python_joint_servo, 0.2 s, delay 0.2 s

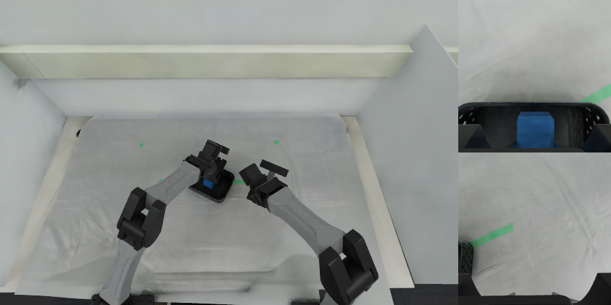R joints 33 111 82 -45 25 54, 353 -130 145, 43 -21 -88, -41 -91 2, 46. L joints -28 140 109 -31 -1 -3, 475 67 59, 42 -20 -89, -43 -90 0, 37. Camera 79 -9 986, 49 0 -87, 3 -100 1
right.servo_j([0.583, 1.940, 1.423, -0.783, 0.430, 0.946])
right.gripper.move(0.046)
left.servo_j([-0.497, 2.451, 1.902, -0.542, -0.021, -0.045])
left.gripper.move(0.037)

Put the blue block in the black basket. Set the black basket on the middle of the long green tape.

right.gripper.move(0.045)
left.servo_j([-0.492, 2.476, 1.861, -0.515, -0.023, -0.049])
left.gripper.move(0.000)
